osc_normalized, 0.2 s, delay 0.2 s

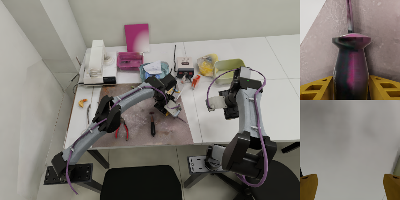R 213 -406 161, 23 -8 -97, 97 5 23, 72. L 292 -170 18, -12 -39 -91, -65 72 -22, 35. Camera -184 -47 891, 53 -2 -85, -6 -100 -2

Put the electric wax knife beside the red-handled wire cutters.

[0.000, 0.000, 0.000, 0.000, 0.000, 0.000, -0.56, 0.001, 0.014, 0.111, -0.014, -0.008, 0.078, 0.75]
